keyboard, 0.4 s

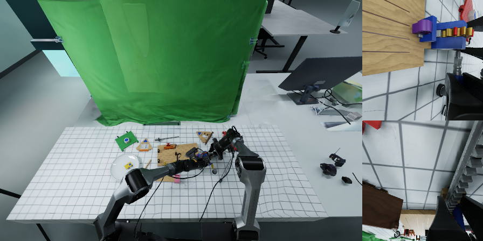R 184 868 463, -42 91 -3, 12 2 -99, 28. L 145 846 392, 67 65 36, 67 -74 8, 15. Camera 899, -1 76 65, 100 1 0

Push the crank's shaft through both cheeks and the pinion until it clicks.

R> x1 L> x15
